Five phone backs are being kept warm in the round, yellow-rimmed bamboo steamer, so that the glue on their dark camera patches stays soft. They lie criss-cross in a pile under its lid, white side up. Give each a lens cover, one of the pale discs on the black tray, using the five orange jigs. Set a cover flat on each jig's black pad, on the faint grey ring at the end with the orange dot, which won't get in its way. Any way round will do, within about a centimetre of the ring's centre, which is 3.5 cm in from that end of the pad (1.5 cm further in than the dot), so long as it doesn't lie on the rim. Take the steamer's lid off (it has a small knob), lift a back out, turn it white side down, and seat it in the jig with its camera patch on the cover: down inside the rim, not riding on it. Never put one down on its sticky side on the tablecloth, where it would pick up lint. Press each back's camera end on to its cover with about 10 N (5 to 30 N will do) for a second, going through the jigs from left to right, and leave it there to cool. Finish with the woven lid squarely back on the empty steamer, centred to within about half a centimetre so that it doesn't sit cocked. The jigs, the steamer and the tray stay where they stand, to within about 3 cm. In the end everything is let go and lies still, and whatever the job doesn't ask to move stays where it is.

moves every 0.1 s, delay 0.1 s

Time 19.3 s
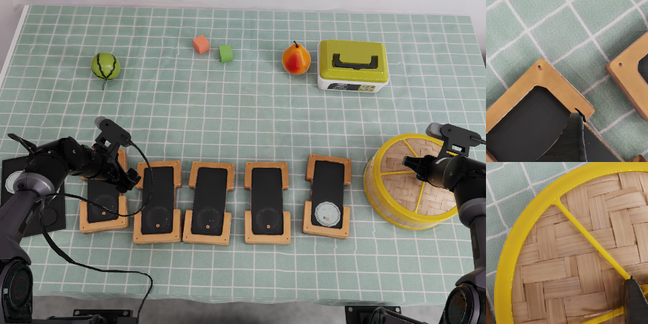C567 R603692329517588544593499464018 L428701332519594529582501442072

L462508507497499499500
L462507507497499499500
L462507507497499499500
L462507507497499498500
L462508507498499498500
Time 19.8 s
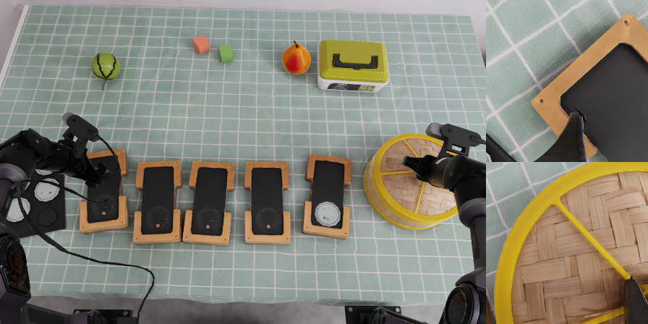C567 R603692329517588544593499464018 L410703335516595528584502445072

L462508507
L462508507498499498500
L462508508497499498500
L463508508497499498500
L466508506
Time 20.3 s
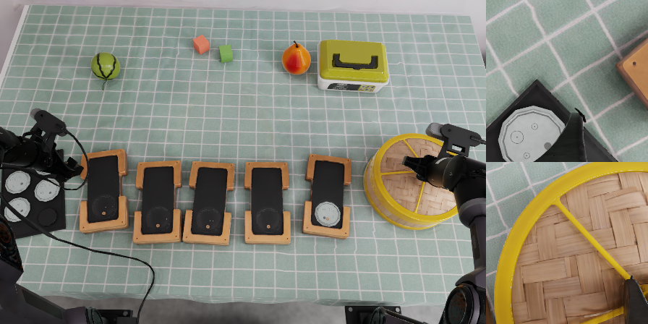C567 R603692329517588544593499464018 L393705339515595528586501449072

L476507504498500499500
L481507503
L483507503
L485507503498501498500
L487507502498501498500
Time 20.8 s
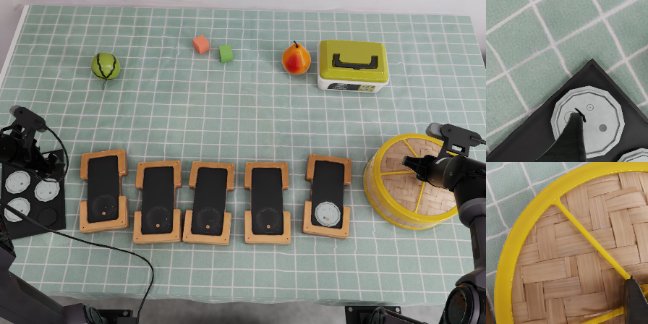C567 R603692329517588544593499464018 L382706341514595528587502451072

L491506501498501498500
L494506501
L494506501
L494506501
L494505501
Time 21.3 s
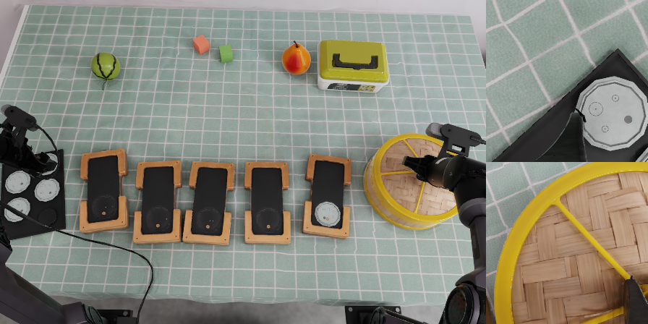C567 R603692329517588544593499464018 L378707341514595527587501451072

L494505501498501499500
L497505501
L500505500
L502506500498501498500
L503505500498501497500
